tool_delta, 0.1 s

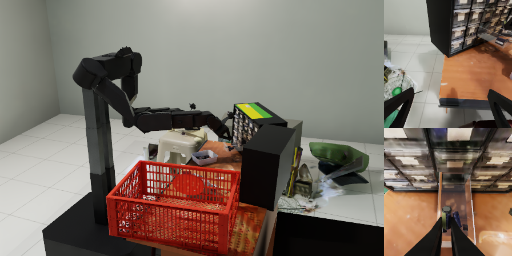R 195 703 1773, 66 73 21, 29 1 -96, 11. L 53 719 2004, 88 34 -32, -33 -2 -94, 99. Camera 822, 0 34 94, 100 0 0

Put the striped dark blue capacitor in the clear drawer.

R505509504498500502493
